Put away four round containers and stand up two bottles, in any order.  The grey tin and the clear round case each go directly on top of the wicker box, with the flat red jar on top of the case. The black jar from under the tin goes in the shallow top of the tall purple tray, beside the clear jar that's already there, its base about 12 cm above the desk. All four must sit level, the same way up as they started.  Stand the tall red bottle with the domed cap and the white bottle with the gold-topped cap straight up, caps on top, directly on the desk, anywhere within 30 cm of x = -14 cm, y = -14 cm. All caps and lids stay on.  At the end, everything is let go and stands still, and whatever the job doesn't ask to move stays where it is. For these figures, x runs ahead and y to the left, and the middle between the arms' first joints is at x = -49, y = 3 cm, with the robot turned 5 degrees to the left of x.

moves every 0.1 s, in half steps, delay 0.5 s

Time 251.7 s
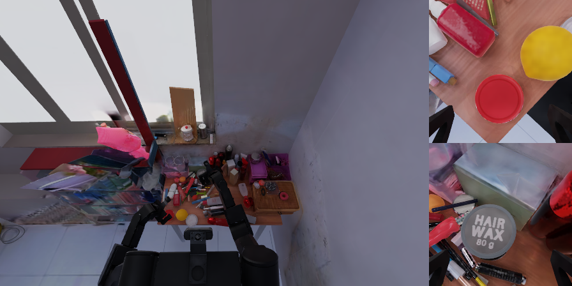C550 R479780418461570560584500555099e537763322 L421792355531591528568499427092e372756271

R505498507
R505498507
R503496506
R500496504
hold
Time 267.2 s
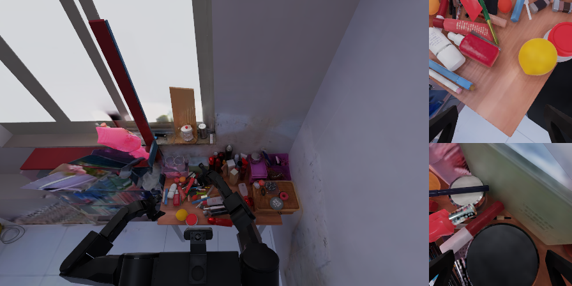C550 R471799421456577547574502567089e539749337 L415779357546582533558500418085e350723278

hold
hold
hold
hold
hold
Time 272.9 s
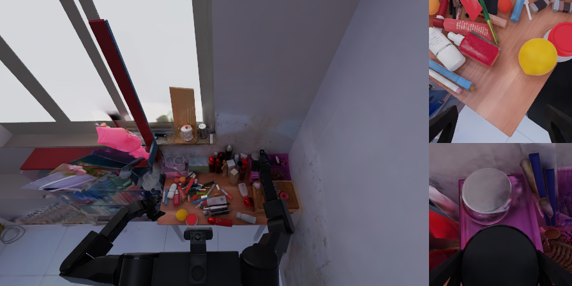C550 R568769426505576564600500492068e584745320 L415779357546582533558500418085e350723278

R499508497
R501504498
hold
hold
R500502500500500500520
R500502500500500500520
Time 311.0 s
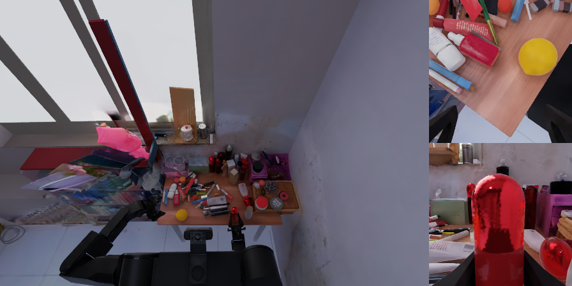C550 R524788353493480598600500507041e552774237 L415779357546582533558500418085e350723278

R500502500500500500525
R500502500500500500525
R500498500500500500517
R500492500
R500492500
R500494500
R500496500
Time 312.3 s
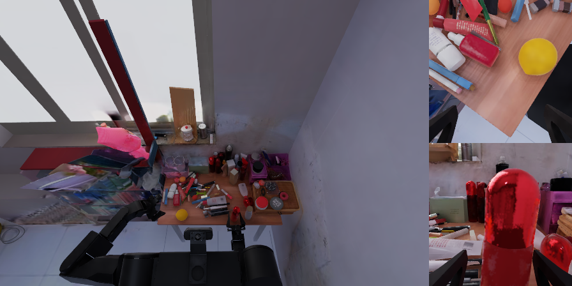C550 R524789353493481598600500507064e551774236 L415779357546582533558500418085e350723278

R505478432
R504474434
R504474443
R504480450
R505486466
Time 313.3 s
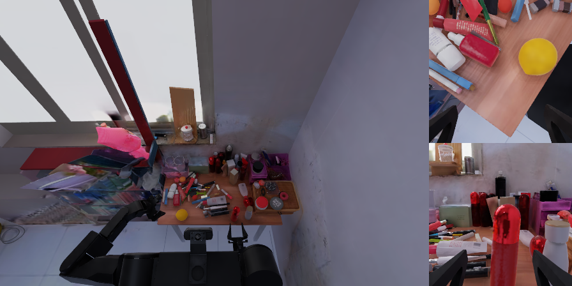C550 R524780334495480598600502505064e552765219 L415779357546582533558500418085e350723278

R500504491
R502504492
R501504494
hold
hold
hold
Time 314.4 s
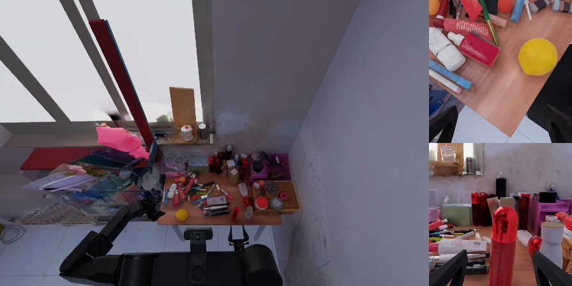C550 R525779332494480598600500506064e554763217 L415779357546582533558500418085e350723278

hold
hold
hold
hold
hold
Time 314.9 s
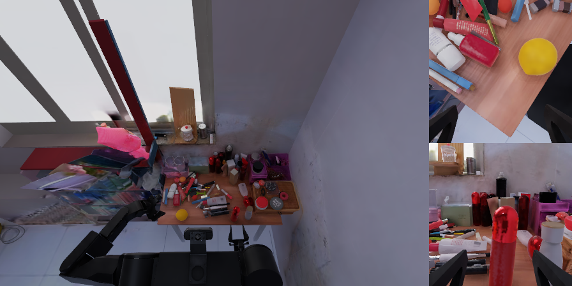C550 R525780332494480598600500506064e554763217 L415779357546582533558500418085e350723278

hold
hold
hold
hold
hold
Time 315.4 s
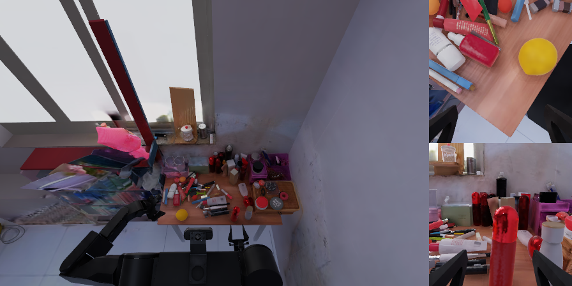C550 R525780332494480598600500506064e554763217 L415779357546582533558500418085e350723278

done
